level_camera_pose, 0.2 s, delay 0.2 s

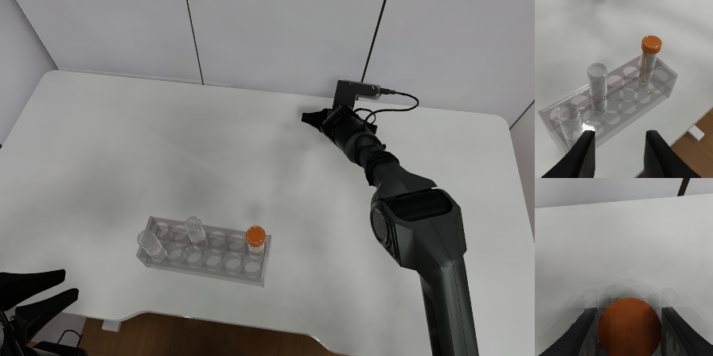R 169 729 570, 14 76 63, 97 0 -22, 34. L -254 476 116, 65 51 56, 66 -2 -75, 25. Camera 749, 0 87 50, 100 0 0
R542682392514576563597500478034 L437619279565551556566498425025

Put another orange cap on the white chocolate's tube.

R540677392514577563598500479028 L437619279565551556566498425026
